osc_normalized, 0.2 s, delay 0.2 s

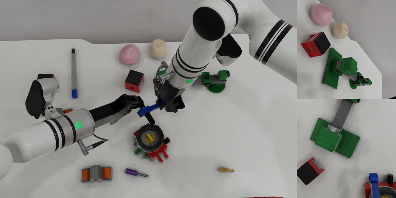R 398 -10 162, 5 22 -98, -85 -50 -15, 10. L 389 50 189, 50 -72 -49, 13 -49 86, 8. Camera 95 37 796, 45 -2 -90, -5 -100 0

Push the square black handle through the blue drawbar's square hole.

[0.000, 0.000, 0.000, 0.000, 0.000, 0.000, 1.00, -0.015, -0.008, 0.000, 0.000, 0.000, -0.005, 1.00]
